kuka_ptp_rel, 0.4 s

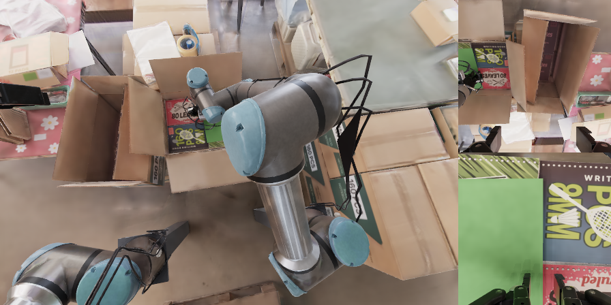R joints 109 -39 92 -144 -90 17, 583 42 -29, 1 0 -100, -4 100 0, 31. L joints 72 -125 113 -104 -81 -16, 382 362 521, 47 1 -88, 1 100 1, 87. Camera 155 36 850, 24 -11 -96, -15 -99 7

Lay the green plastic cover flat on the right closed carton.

R: PTP_REL {A1 0.08, A2 0.25, A3 0.16, A4 -0.30, A5 -0.04, A6 0.08}
R: GRIP(30.9)
